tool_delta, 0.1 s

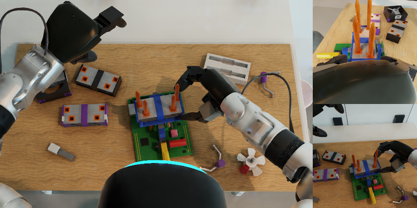R 46 767 322, -85 51 -15, -17 0 99, 55, tips -32 50 137, -33 113 128, -56 40 57. L -94 634 390, 43 82 38, 65 -57 50, 69, tips 9 43 133, 9 124 137, 43 42 57. Camera 859, -1 92 38, 100 1 0

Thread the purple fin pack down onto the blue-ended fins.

R502501493500502500507t500500500i500499500 L500500500500500500506t500500500i500500500
